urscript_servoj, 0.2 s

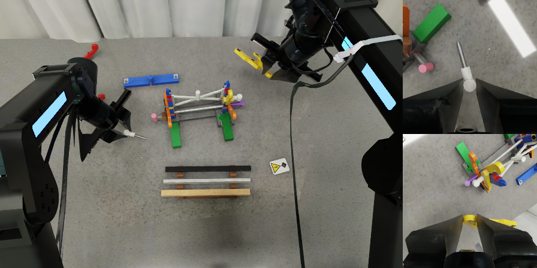R joints 6 139 128 -68 -12 39, 513 -158 198, 17 25 -95, 50 81 31, 20. L joints 1 138 100 -54 19 -49, 439 201 92, -3 -31 -95, -77 61 -17, 15. Camera 148 36 761, 37 -4 -93, -9 -100 0
servoj([0.1043, 2.4184, 2.2368, -1.1803, -0.2182, 0.6854]) # right
rq_move(194) # right
servoj([0.0142, 2.4116, 1.7531, -0.9445, 0.3245, -0.8618]) # left
rq_move(210) # left

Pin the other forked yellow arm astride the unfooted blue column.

servoj([0.1429, 2.4121, 2.2808, -1.2705, -0.2672, 0.8212]) # right
rq_move(255) # right
servoj([0.0130, 2.4172, 1.7777, -0.9073, 0.3625, -1.0072]) # left
rq_move(255) # left
